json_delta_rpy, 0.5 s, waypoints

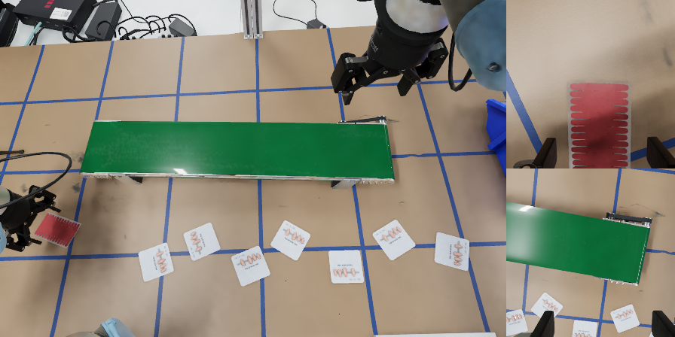R 495 -202 360, 6 -1 -100, 12 -99 2, 87. L 383 524 41, 0 0 -100, 94 -35 0, 79. Camera 173 -22 811, 41 4 -91, -2 -100 -5

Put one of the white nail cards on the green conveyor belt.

{"left": {"position": {"x": 0.3, "y": 122.9, "z": 21.4}, "rotation": {"roll": 0.0, "pitch": -0.1, "yaw": 0.0}}}
